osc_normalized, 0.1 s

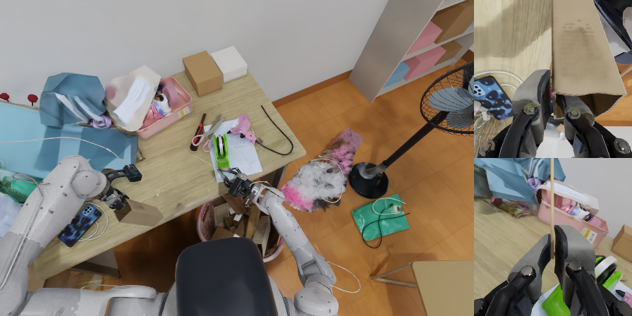R 491 52 927, 44 86 25, 77 -50 39, 2. L 320 377 975, -4 -17 -98, -70 -69 15, 3. Camera 48 -29 1874, 47 1 -89, 3 -100 0

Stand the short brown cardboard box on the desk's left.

[0.007, 0.075, 0.012, 0.026, -0.073, 0.048, 1.00, 0.028, 0.108, -0.025, 0.082, 0.056, 0.040, 0.99]
